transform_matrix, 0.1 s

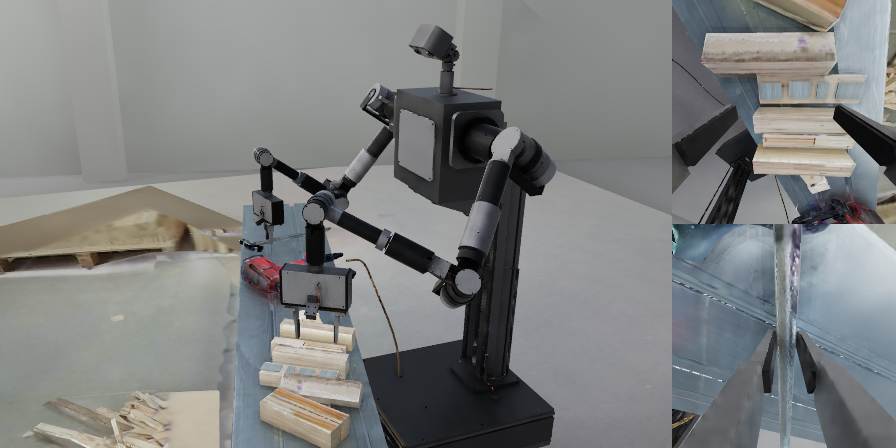R 447 -394 41, -1 0 -100, 21 -98 0, 15. L 554 454 136, 0 1 -100, 84 -55 -1, 82. Camera 955 1676 872, -32 -88 -34, -94 34 0
right matrix: 0.977 0.214 -0.010 0.447 0.214 -0.977 -0.004 -0.394 -0.011 0.002 -1.000 0.041; gripper: 0.015
left matrix: 0.546 0.838 -0.003 0.554 0.838 -0.546 0.005 0.454 0.003 -0.006 -1.000 0.136; gripper: 0.082

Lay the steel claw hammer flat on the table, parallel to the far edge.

right matrix: 0.943 0.333 -0.009 0.452 0.333 -0.943 -0.006 -0.395 -0.011 0.002 -1.000 0.044; gripper: 0.000
